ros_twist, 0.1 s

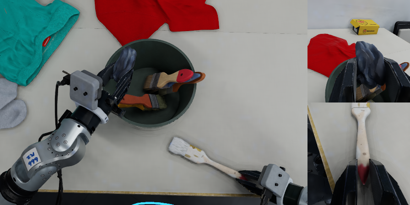R 188 -196 14, 34 78 -52, 91 -41 -2, 14. L 348 77 218, 88 -47 -10, -44 -87 20, 29. Camera 92 17 842, 30 0 -95, 5 -100 2

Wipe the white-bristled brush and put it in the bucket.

right_twist: {linear: {x: 0.000, y: 0.000, z: 0.000}, angular: {x: 0.00, y: 0.00, z: 0.00}}
right_gripper: {position: 0.000}
left_twist: {linear: {x: 0.000, y: 0.000, z: 0.000}, angular: {x: 0.00, y: 0.00, z: 0.00}}
left_gripper: {position: 0.000}
